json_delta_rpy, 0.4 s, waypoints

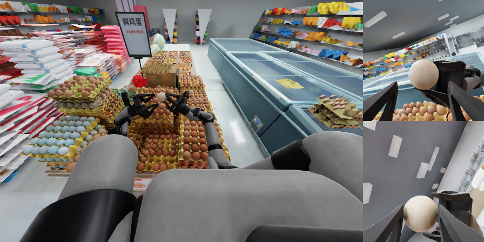R 505 141 452, 17 82 55, 35 47 -81, 41. L 485 197 449, 27 -90 35, -87 -39 -32, 59. Base. Camera 62 62 738, 70 0 -72, 1 -100 1

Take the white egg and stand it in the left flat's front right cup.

{"right": {"position": {"x": -0.2, "y": 0.0, "z": 0.4}, "rotation": {"roll": 0.0, "pitch": -0.1, "yaw": 0.0}, "grip": 0.40}, "left": {"position": {"x": 5.7, "y": -20.6, "z": 9.4}, "rotation": {"roll": 0.1, "pitch": -0.1, "yaw": 0.2}}, "base": {"forward": -0.1, "left": 0.0, "turn_left": 0.0}}
